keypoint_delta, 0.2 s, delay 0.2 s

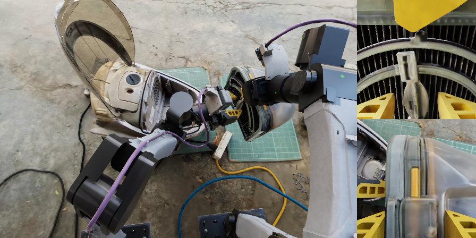R 207 456 265, -15 85 51, 96 1 27, 48. L 167 528 251, 97 1 24, 24 -1 -97, 37. Camera 823, 0 93 37, 100 0 0

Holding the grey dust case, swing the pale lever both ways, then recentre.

R500500500542500511458499488 L506504502498506510498506501
